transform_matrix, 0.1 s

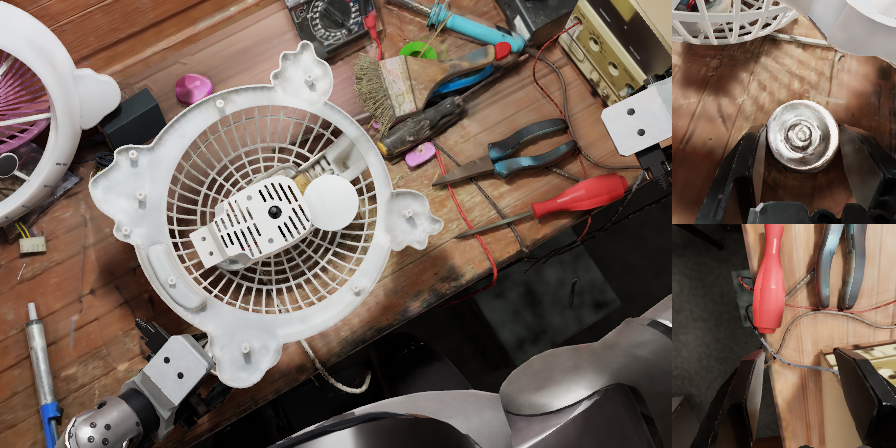R 202 -388 112, 5 14 -99, 100 3 6, 44. L 159 86 13, 26 -70 -66, -94 -35 1, 45. Camera 67 -11 778, 23 -9 -97, -36 -93 0
right matrix: -0.040 0.998 0.054 0.202 0.990 0.032 0.137 -0.388 0.135 0.059 -0.989 0.112; gripper: 0.044
left matrix: 0.238 -0.936 0.261 0.159 -0.616 -0.353 -0.704 0.086 0.751 0.007 -0.661 0.013; gripper: 0.045

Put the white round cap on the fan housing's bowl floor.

right matrix: -0.043 0.998 0.055 0.202 0.990 0.035 0.138 -0.388 0.135 0.060 -0.989 0.112
left matrix: 0.239 -0.935 0.262 0.157 -0.619 -0.355 -0.701 0.092 0.748 0.006 -0.663 0.018; gripper: 0.030
